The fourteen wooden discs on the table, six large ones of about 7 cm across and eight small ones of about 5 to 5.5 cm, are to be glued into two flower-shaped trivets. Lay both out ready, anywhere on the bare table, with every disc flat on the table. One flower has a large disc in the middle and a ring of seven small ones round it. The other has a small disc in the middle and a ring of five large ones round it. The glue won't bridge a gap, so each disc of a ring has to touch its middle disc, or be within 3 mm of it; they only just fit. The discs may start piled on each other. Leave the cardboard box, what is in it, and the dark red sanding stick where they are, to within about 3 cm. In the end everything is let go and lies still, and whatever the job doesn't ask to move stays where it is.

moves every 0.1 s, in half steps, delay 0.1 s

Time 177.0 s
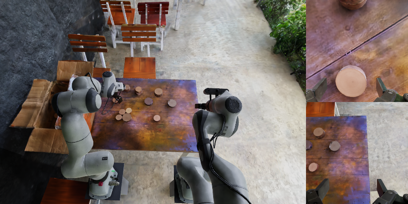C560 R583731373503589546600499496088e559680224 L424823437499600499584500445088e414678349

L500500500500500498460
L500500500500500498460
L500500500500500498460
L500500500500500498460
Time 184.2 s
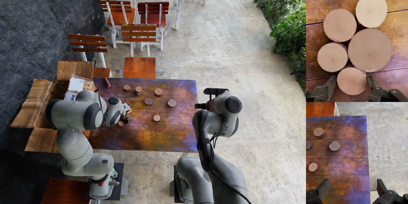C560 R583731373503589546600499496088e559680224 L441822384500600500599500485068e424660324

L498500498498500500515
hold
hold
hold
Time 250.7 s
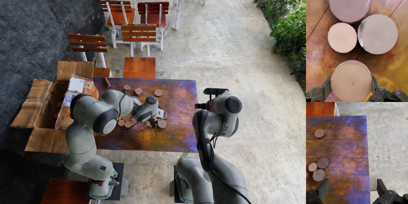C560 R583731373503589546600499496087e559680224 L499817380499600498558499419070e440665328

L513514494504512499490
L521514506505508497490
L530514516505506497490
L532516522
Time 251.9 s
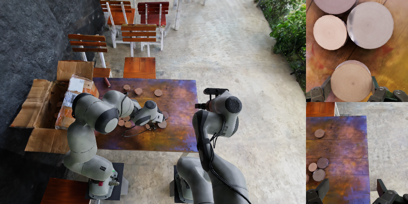C560 R583731373503589546600499496087e559680224 L499822377500600499553499415070e442666330

L536510527
L534508527
L534508527
L532508524
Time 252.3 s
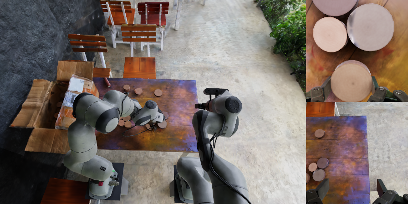C560 R583731373503589546600499496087e559680224 L500822378500600499553500415070e442667331

L527506519
L515502515
L504498509
L495494503
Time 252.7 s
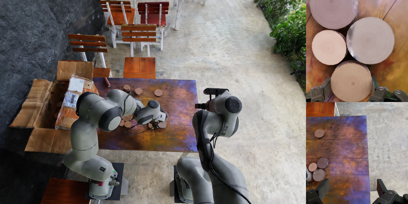C560 R583731373503589546600499496087e559680224 L504824380501600500553500415070e444669333

L492494499
L493494497
L493494497
L493494497
L493494497
L493494497
L494494497
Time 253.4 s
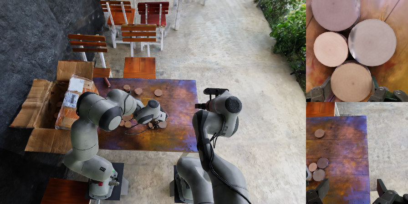C560 R583731373503589546600499496087e559680224 L504824381500600500554500416070e444669334

L494494497
L496494497
L498494498
L498494498
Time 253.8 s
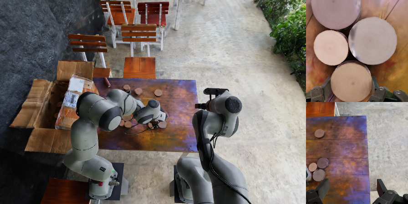C560 R583731373503589546600499496087e559680224 L504824381500600500554500416070e444669334

L498494498
L499496496
L499498496
hold
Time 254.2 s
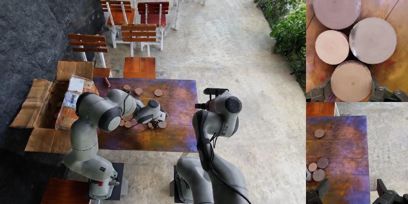C560 R583731373503589546600499496087e559680224 L503823381500600500554500416070e444669333

hold
hold
hold
hold
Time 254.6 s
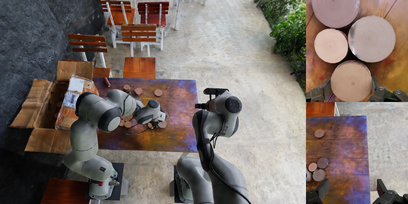C560 R583731373503589546600499496087e559680224 L503823380500600500553500415070e444668333

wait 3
L506502503
L507500505
L509500506
L507500505
L507500505
L507500505
L507500505
L507500505
L507500507
L507502505
L505502505
L504504503
L502504500
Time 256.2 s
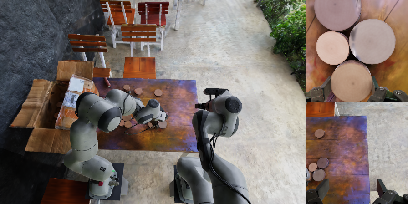C560 R583731373503589546600499496087e559680224 L504822381500600501553500415070e444668333

L502506498
L500506498
L500506498
L500506498
L500506498
L500506498
L502504500
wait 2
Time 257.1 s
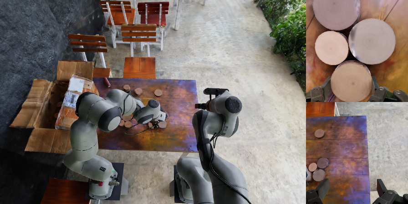C560 R583731373503589546600499496087e559680224 L504823381500600500553500415070e444669333

hold
hold
hold
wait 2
L498500498500500502518
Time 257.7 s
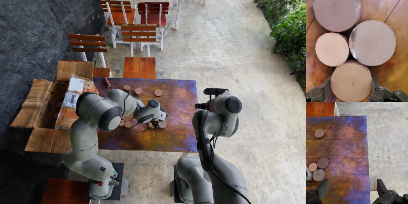C560 R583731373503589546600499496087e559680224 L504823381500600500554500416070e444669333

L498500498500500502518
L498500498500500502518
L498500500500500500512
hold
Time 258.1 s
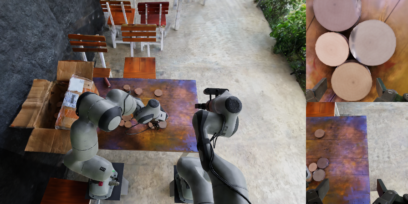C560 R583731373503589546600499496087e559680224 L504823381500600500554500416088e444669333

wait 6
L500488500
L500476500
L500458508500502500500
L499438516500506502500
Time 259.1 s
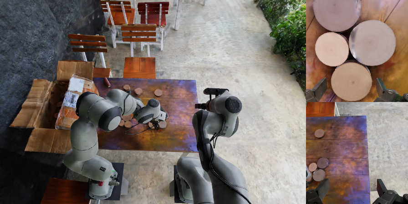C560 R583731373503589546600499496087e559680224 L504823381501600499554499416088e444669333

L500440545502512502500
L496448573504518503500
L495464580502518500500
L497480589500518500500
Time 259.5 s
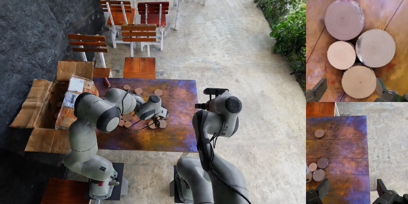C560 R583731373503589546600499496087e559680224 L505817387500600500548500412088e443668332

L501494594500520500500
L508506599498520500500
L511512573498514500500
L509516579498516500500
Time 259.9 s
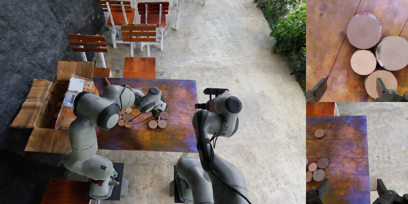C560 R583731373503589546600499496087e559680224 L505813400500600500539500408088e441670336

L508514587500518500500
L505510601500520500500
L503508613502522502500
L502510618502522502500
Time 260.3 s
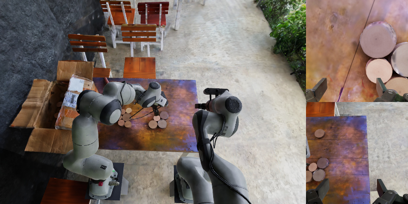C560 R583731373503589546600499496087e559680224 L507814410501600499531499405088e442675342

L502512620502522502500
L504514621502522502500
L504514621502522502500
L503512623502522500500
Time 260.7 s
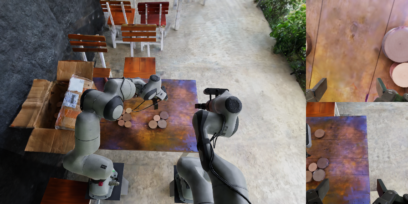C560 R583731373503589546600499496087e559680224 L507815425500600498520498402088e442682349

L501510594504516501500
L499510593504516501500
L497510591504516503500
L497506593504516503500
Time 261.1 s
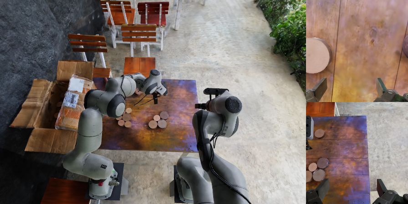C560 R583731373503589546600499496087e559680224 L509816437501600499510498401088e443690355

L497506591504514503500
L497508583504512503500
L496508573504510503500
L496508562504508503500
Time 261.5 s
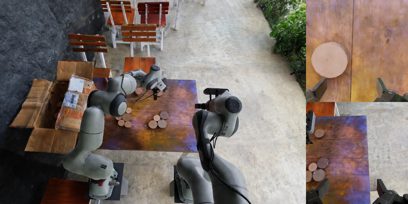C560 R583731373503589546600499496087e559680224 L509816446501600499503498400088e444696359

L496506552504506503500
L495504546503504505500
L494502544503504505500
L494502544503504505500
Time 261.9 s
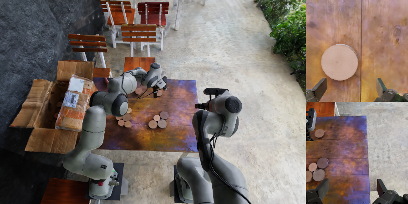C560 R583731373503589546600499496087e559680224 L510817452501600498499498400088e445702361

L492502543504504503500
L491502539504504503500
L490504533
L489504526
